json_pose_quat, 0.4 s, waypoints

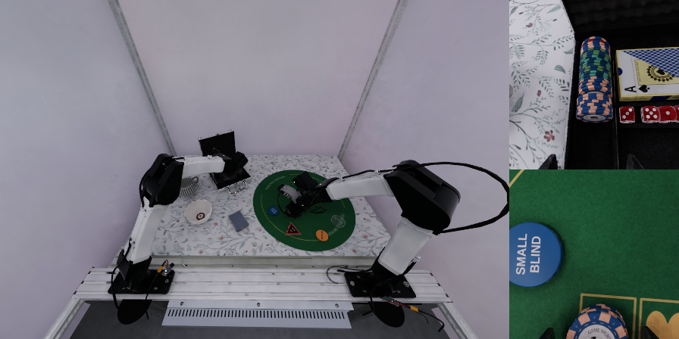R 291 -153 24, 30 35 -89, 75 -67 -1, 59. L 467 206 78, 60 47 -64, 52 -85 -14, 47. Camera -162 2 651, 77 2 -64, 1 -100 -1
{"right": {"position": [0.291, -0.153, 0.024], "rotation": [0.100, -0.887, -0.397, -0.214], "gripper": 0.059}, "left": {"position": [0.467, 0.206, 0.078], "rotation": [0.174, -0.881, -0.217, -0.384], "gripper": 0.047}}

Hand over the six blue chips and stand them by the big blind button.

{"right": {"position": [0.289, -0.168, 0.086], "rotation": [0.100, -0.887, -0.398, -0.213], "gripper": 0.060}, "left": {"position": [0.499, 0.229, 0.067], "rotation": [0.170, -0.881, -0.216, -0.384]}}
